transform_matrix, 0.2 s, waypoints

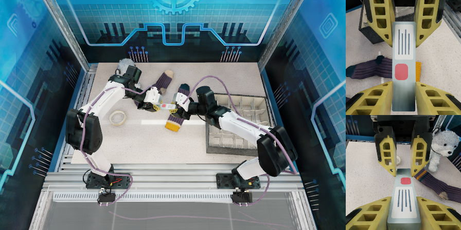R 293 5 209, 30 87 -39, 95 -24 19, 28. L 311 66 198, -5 -76 -64, -95 24 -20, 26. Camera -174 3 956, 50 0 -87, 0 -100 0
right matrix: -0.073 0.950 0.303 0.293 0.425 -0.245 0.871 0.005 0.902 0.193 -0.386 0.209; gripper: 0.028
left matrix: -0.310 -0.949 -0.053 0.311 -0.601 0.239 -0.762 0.066 0.737 -0.204 -0.645 0.198; gripper: 0.026

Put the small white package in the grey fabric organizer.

right matrix: -0.078 0.948 0.308 0.294 0.424 -0.248 0.871 0.005 0.902 0.199 -0.383 0.210; gripper: 0.000
left matrix: -0.331 -0.941 -0.067 0.309 -0.549 0.250 -0.798 0.061 0.768 -0.227 -0.599 0.202; gripper: 0.050
